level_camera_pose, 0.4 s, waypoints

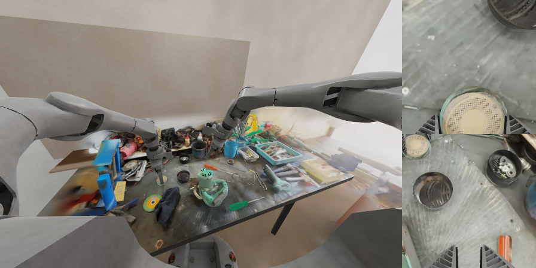R 41 432 567, -35 90 25, 32 -14 94, 23. L -259 609 551, 2 100 1, 41 0 -91, 66. Base. Camera 631, 0 45 89, 100 -1 0
R510608392465590525532486594023 L435652388502600501541500409066 B500500500

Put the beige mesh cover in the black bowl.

R510608392465590525532486594024 L435652388503600501541500409056
